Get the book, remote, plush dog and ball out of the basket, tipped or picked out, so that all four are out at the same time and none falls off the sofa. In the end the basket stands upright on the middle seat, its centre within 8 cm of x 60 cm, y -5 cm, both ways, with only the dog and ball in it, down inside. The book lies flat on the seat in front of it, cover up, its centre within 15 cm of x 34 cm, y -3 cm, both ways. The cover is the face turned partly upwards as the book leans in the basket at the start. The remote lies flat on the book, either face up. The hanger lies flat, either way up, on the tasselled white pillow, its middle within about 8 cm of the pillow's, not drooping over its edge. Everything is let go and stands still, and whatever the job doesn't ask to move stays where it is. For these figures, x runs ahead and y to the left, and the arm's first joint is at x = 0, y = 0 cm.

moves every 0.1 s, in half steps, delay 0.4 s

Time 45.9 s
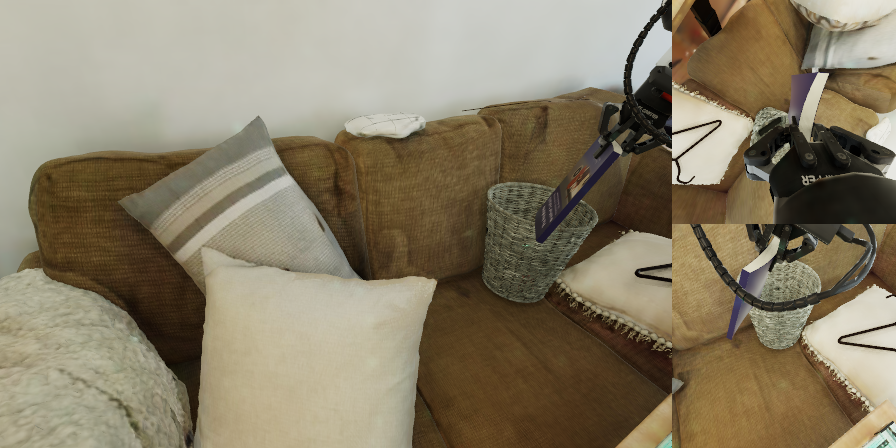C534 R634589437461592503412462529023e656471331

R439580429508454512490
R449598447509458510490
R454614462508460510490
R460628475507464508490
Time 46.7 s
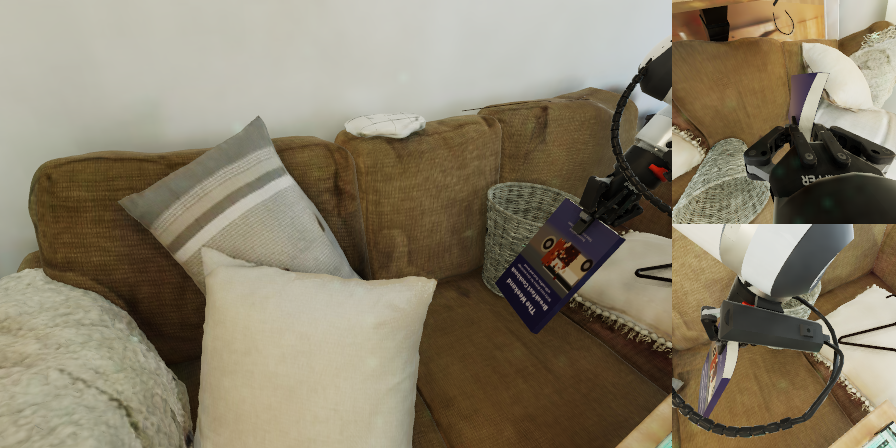C534 R615614404451586485416449484023e654471334

R453650498504466507490
R458638505504472505490
R462630512504476505490
R468614523503486503490
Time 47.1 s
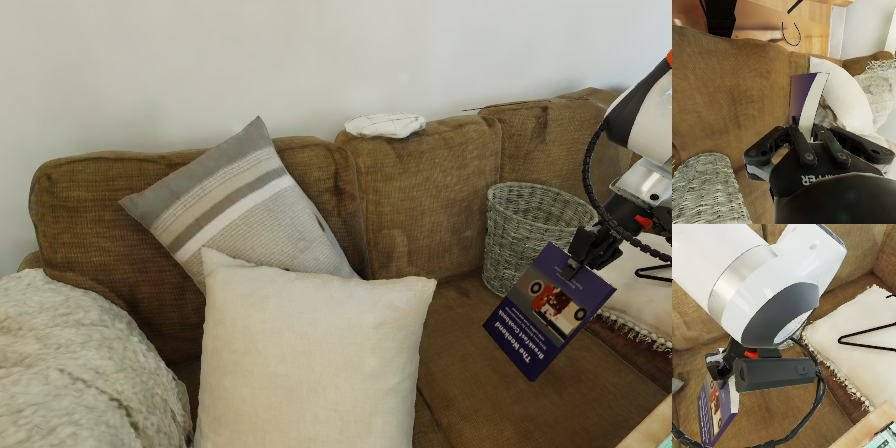C534 R612634395451584477422446470023e648477353

R473602532505492503490
R476582537505496503490
R481566538
R492552545499500509490
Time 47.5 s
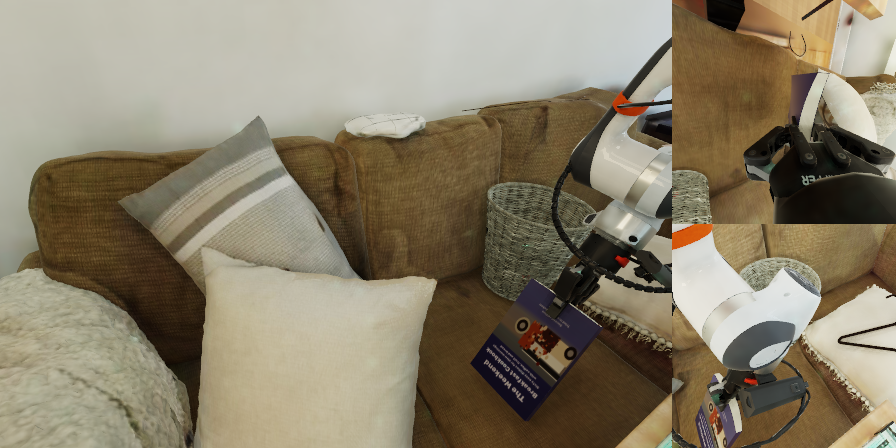C534 R609651389452583470428444460023e642486371

R502542552494500515490
R512540555492502521490
R522540556489502525490
R526540553489502525514
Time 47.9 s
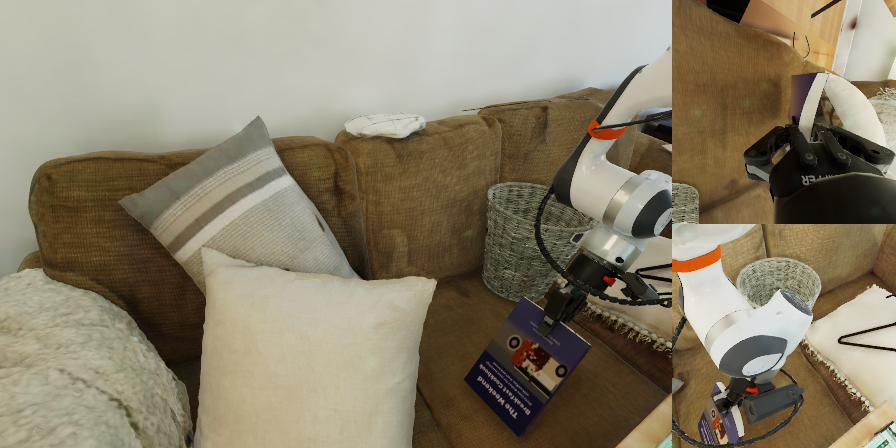C534 R608660389452582469429443458023e640495380

R521540546488500523511
R516542543493498517525
R515548539495498510519
R515556539497498505523
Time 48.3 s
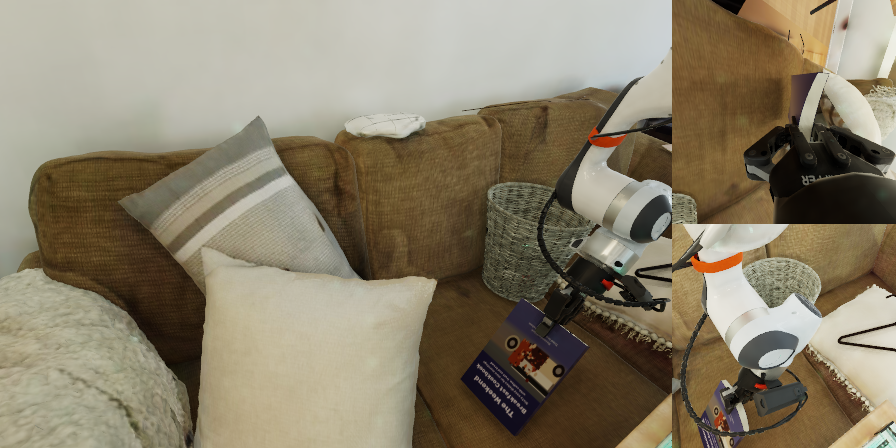C534 R611664393445576466434435462023e644500386

R518562536499496504514
R523574539499496504517
R530584539499498503509
R532596540
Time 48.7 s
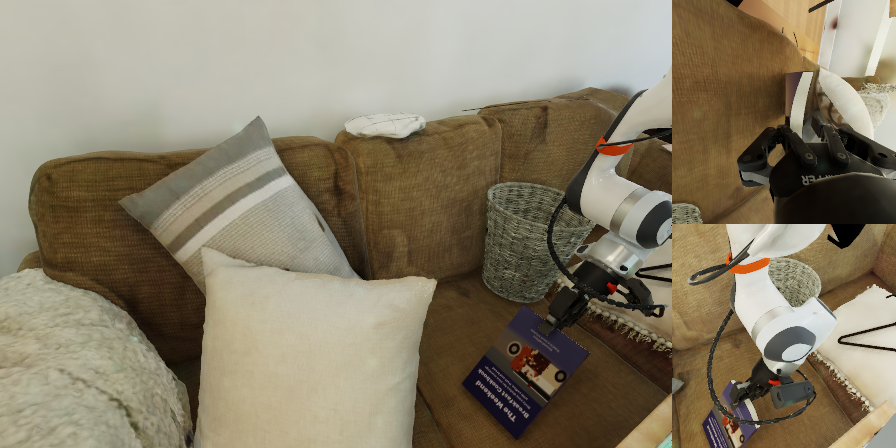C534 R614668396440572465438430464048e648506392

R535602541
R531604538
R526604536
R521596531
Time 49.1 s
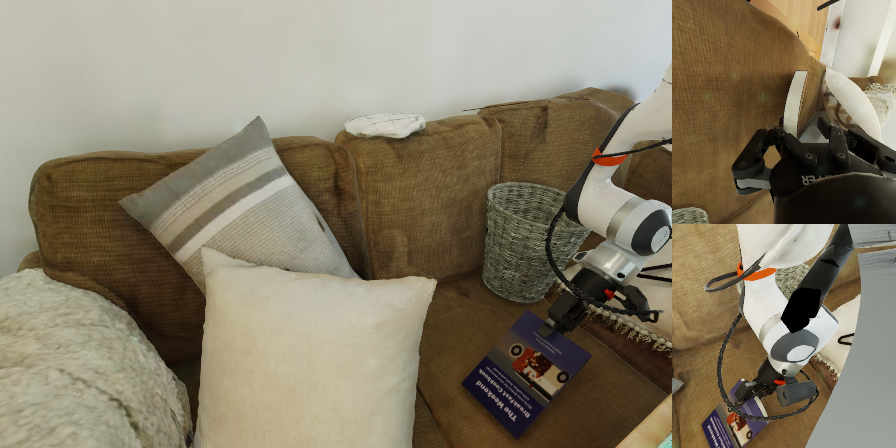C534 R617676398440572465438431464064e649514396

R516586529
R510568524
R507552523
R515538527
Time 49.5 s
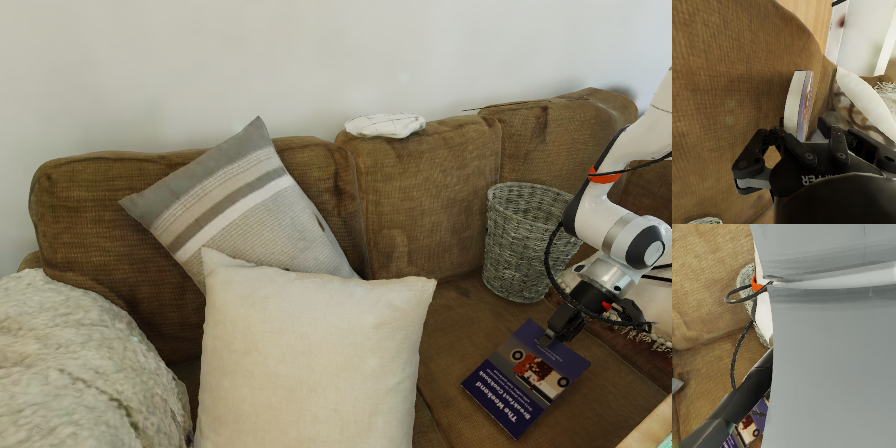C534 R622687401440572465438430465064e651524401

R525530530
R535524537
R545522540
R542520539
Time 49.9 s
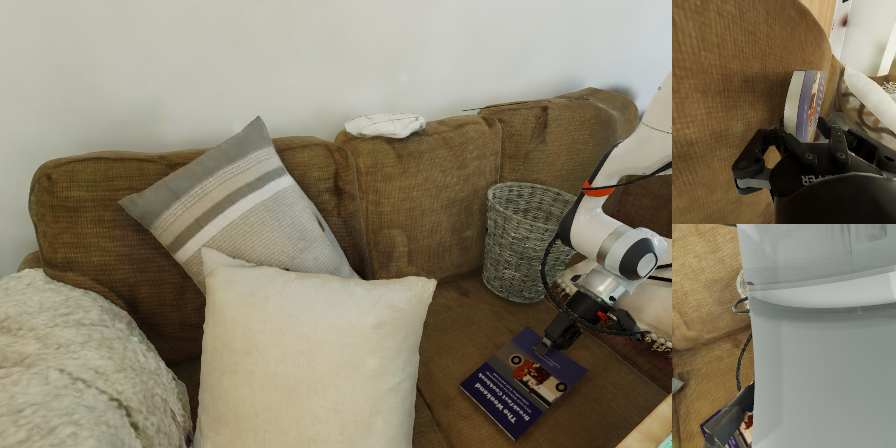C534 R623694402440572465438430464064e652531403

R538520534
R525520525
R516522518
R509524514
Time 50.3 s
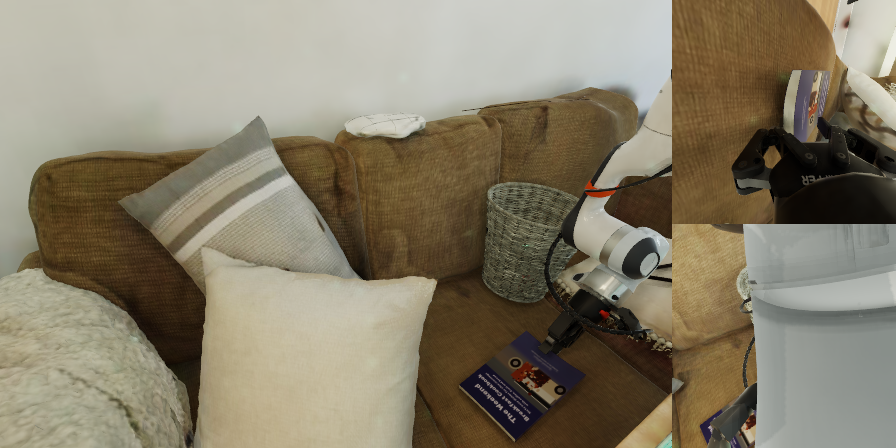C534 R627694406440572465438430463064e654532404

R506524511
R506520511
R506516511
R506512513
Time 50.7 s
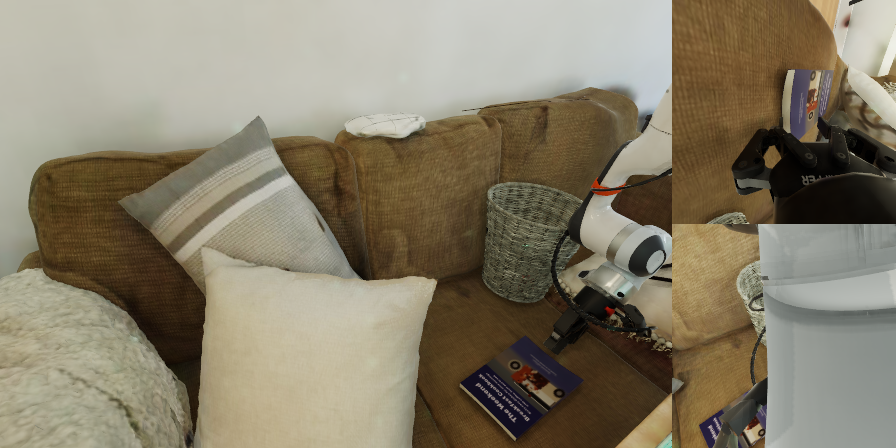C534 R630694407439571465439430463064e655533404

R506512513
R506512513
R506510511
R504510507
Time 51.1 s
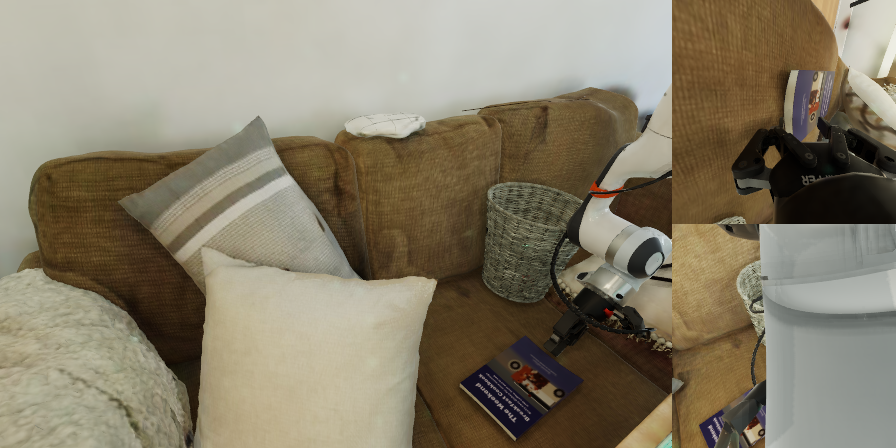C534 R630696407439571465439430463064e655534404

R502508508
R502508506
R502508508
R502508506
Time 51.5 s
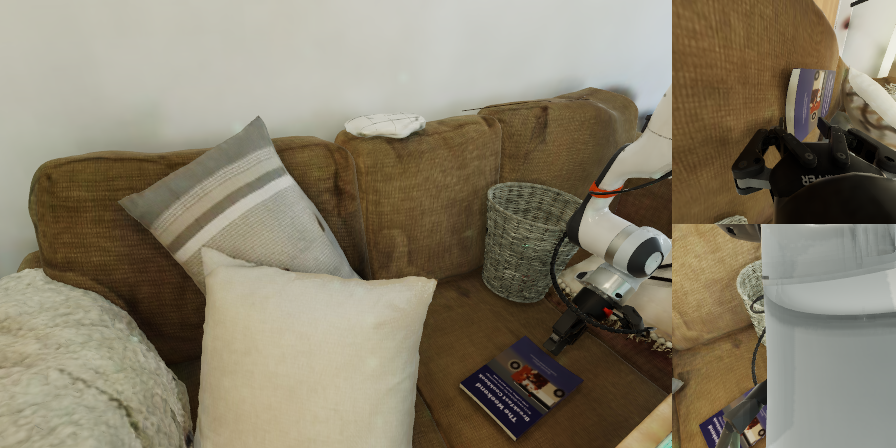C534 R630696408439571464439430463064e656535405

R502508506
R502508506
R502506506
R502506508
R502506506
R504506505
R503506503
R503504503
R501504504
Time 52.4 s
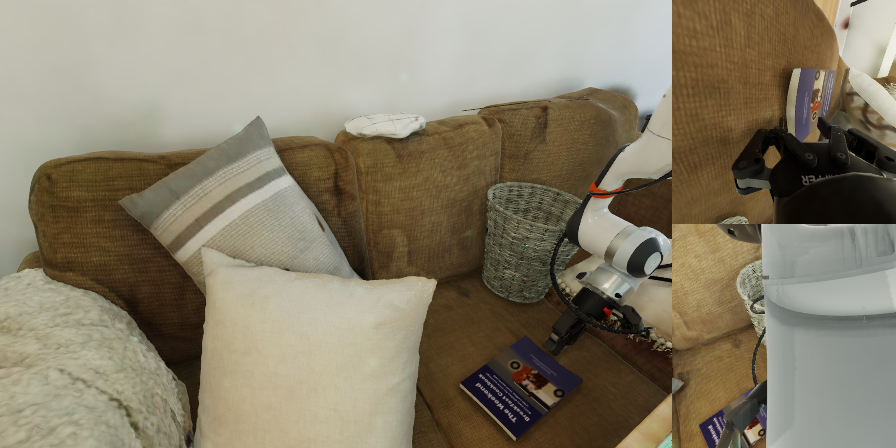C534 R630696408440571464439430463064e656535405

R501504504
R501504504
R514490512
R528474520
R538440532496512495500
R542408543494526489500
R530380547492544482500
R516362541490556476500
R502354533491564471500
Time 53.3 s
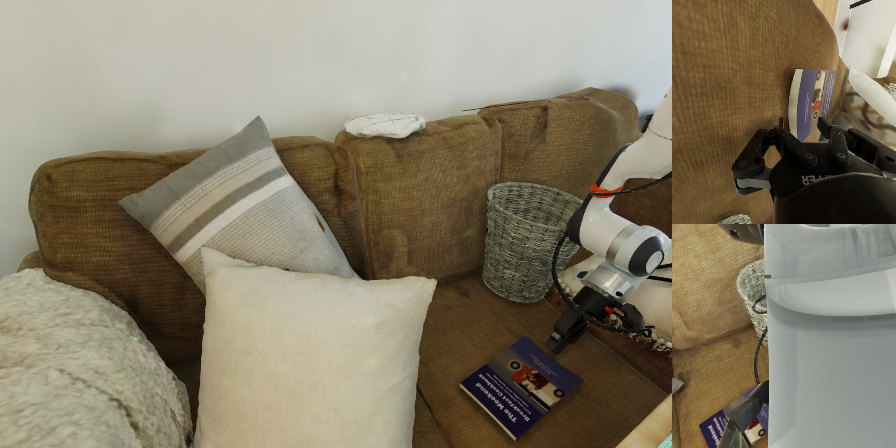C534 R633695410440571464438430465064e657533404

R498356526489566466500
R498360520488566464500
R499362517488566462500
R501368521488566462500
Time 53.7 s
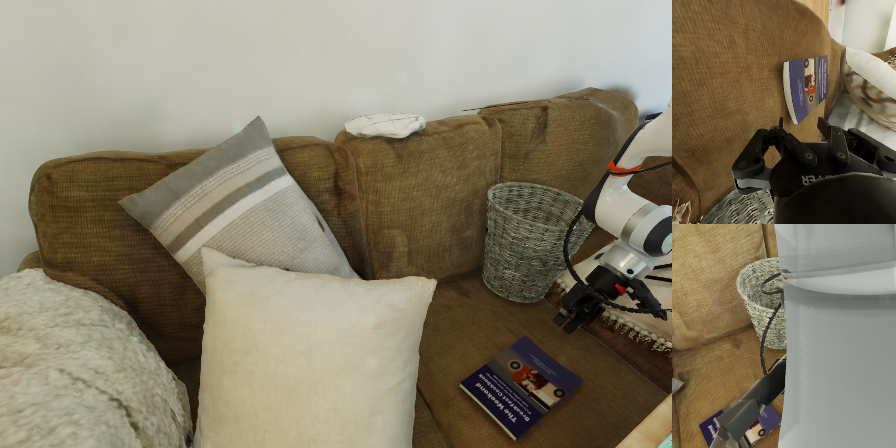C534 R638681419439575474426434485064e657521400

R502372527488568464500
R504380539488568464500
R507388548489570466500
R512400563489568466500
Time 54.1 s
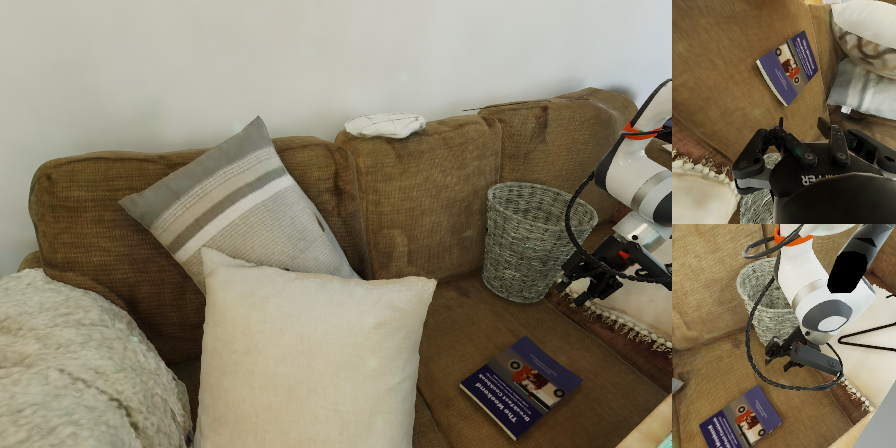C534 R638664426446583487416448516064e653503390

R516412575488568464500
R518428595488568464500
R518440614491568465500
R518458633491564467500
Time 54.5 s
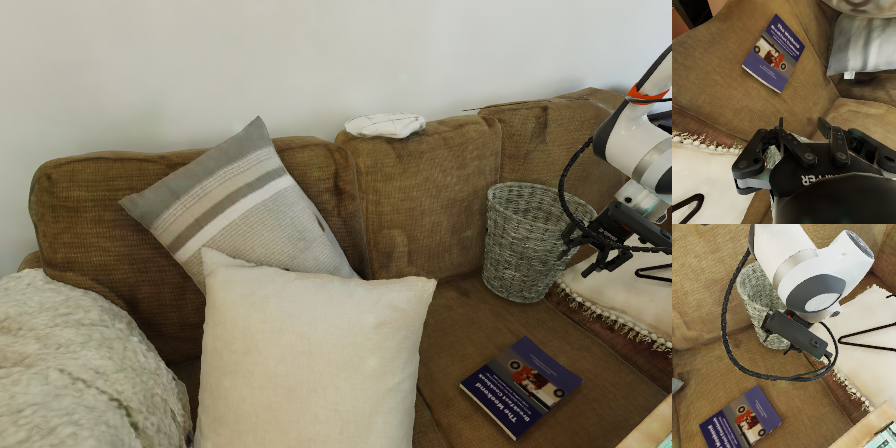C534 R639649435458591498420464548064e647492379

R521472647492560469500
R523490653493556471500
R521504655491554471500
R518512646489548474500
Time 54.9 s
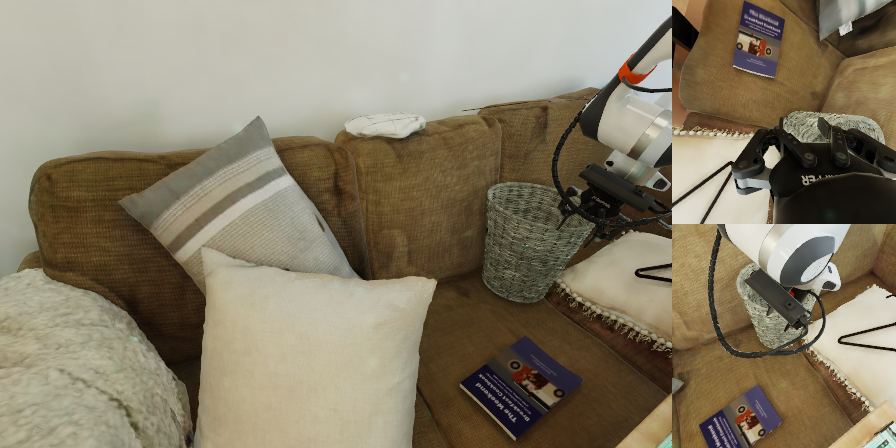C534 R642639450474597502436481575064e642489375

R516514638490544476500
R511514618493534479500
R506512601494528481500
R501510575496520487500
